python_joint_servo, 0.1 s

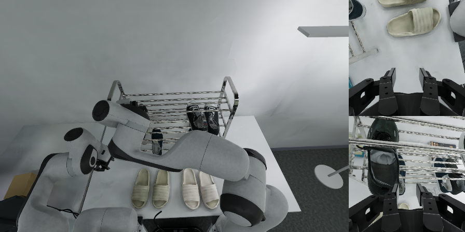R joints 41 6 22 -87 -32 97 16, 400 179 507, 48 -16 -86, 2 -98 20, 30. L joints 1 -57 14 -160 8 107 69, 272 368 330, 7 -6 -100, -95 29 -8, 40. Camera -81 -4 1135, 65 1 -76, -1 -100 -2
right.servo_j([0.711, 0.099, 0.381, -1.526, -0.563, 1.692, 0.282])
right.gripper.move(0.030)
left.servo_j([0.021, -0.990, 0.244, -2.794, 0.142, 1.873, 1.202])
left.gripper.move(0.040)

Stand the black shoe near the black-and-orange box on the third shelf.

right.servo_j([0.684, 0.028, 0.373, -1.619, -0.520, 1.702, 0.289])
right.gripper.move(0.070)
left.servo_j([-0.021, -0.998, 0.216, -2.831, 0.114, 1.922, 1.219])
